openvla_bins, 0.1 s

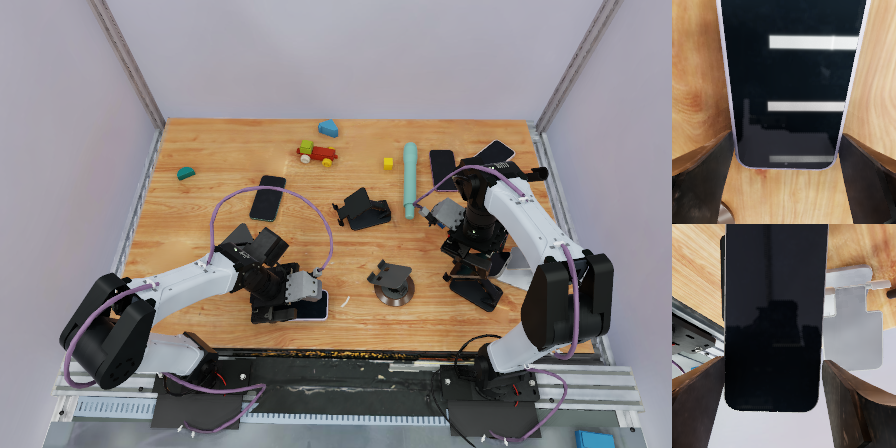R 327 79 909, 15 56 81, 57 -72 39, 70. L -140 185 985, 37 47 80, -1 87 -50, 73. Camera 959, -1 -51 -86

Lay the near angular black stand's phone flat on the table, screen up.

127 123 122 132 123 131 140 128 129 128 128 128 128 255
